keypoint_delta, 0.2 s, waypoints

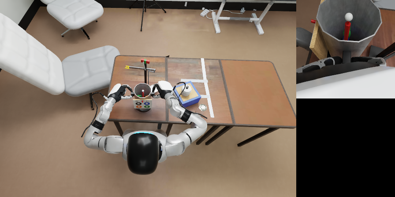R 37 922 547, -67 74 2, -5 -7 100, 16, tips -19 122 166, -20 148 171, -20 111 95, -39 113 88, -57 125 83. L -103 920 548, 86 50 8, -6 -6 100, 17, tips 5 121 167, 5 149 170, 13 112 98, 34 115 95, 53 125 92. Camera 1067, 0 87 49, 100 0 0

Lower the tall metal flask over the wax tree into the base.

R501500500500500516502502484t500499500i500499500l500500500 L502500500501502481498500514t500500500i500499500r500500500
